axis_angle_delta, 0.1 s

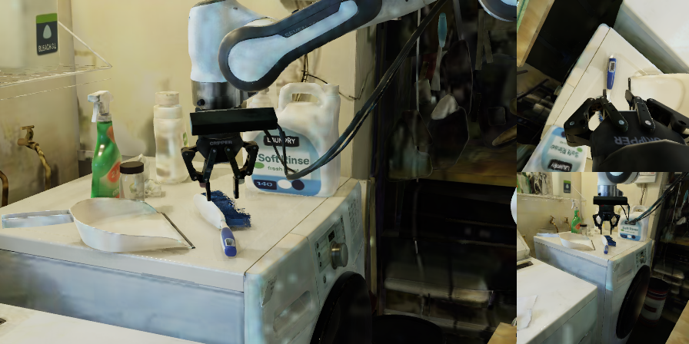R 558 129 101, 3 -11 -99, 72 70 -5, 47. Camera -143 1082 444, 53 -81 -25, -84 -55 0

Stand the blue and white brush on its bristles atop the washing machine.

position: -0.3 -0.2 -2.3; rotation: -0.11 -0.99 0.04 0.1; gripper: 4.8
